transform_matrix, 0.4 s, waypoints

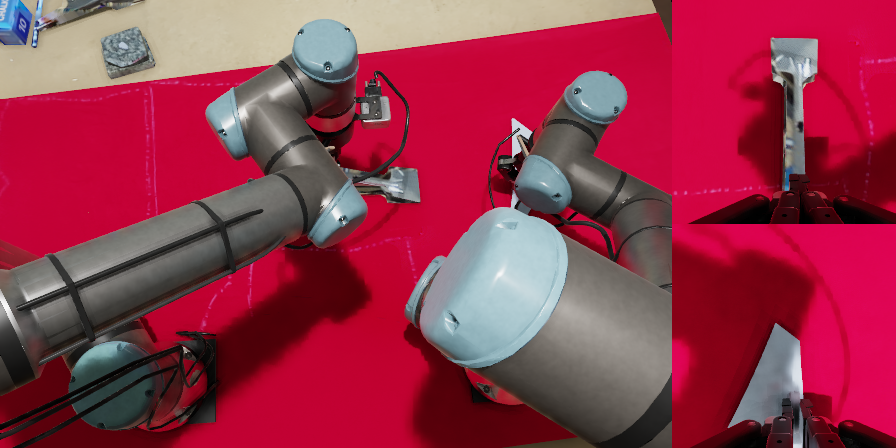R 322 -377 42, 0 0 -100, 23 97 0, 9. L 350 -16 144, 0 0 -100, -100 0 0, 1. Camera -14 -5 945, 30 -1 -95, -7 -100 -1
right matrix: -0.973 0.230 -0.001 0.322 0.230 0.973 -0.001 -0.377 0.001 -0.002 -1.000 0.042; gripper: 0.009
left matrix: -0.003 -1.000 -0.003 0.350 -1.000 0.003 0.004 -0.016 -0.004 0.003 -1.000 0.144; gripper: 0.001

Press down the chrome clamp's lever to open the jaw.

right matrix: -0.695 0.719 -0.002 0.350 0.719 0.695 0.000 -0.325 0.001 -0.002 -1.000 0.043; gripper: 0.000
left gripper: 0.000
